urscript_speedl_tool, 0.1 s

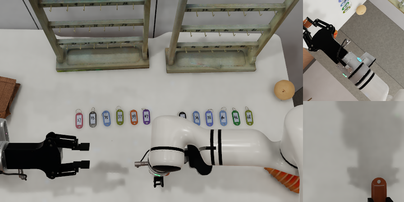R 48 806 104, 0 100 0, 7 0 -100, 21. L -106 558 101, 99 10 3, 5 -70 71, 35. Camera 866, 4 93 36, 100 -4 0

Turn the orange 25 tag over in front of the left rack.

speedl(in_tool([-0.005, 0.003, -0.044, -0.01, -0.39, 0.39]), a=5) # right
rq_move(190) # right
speedl(in_tool([0.026, 0.002, 0.025, -0.05, -0.01, -0.57]), a=5) # left
rq_move(108) # left
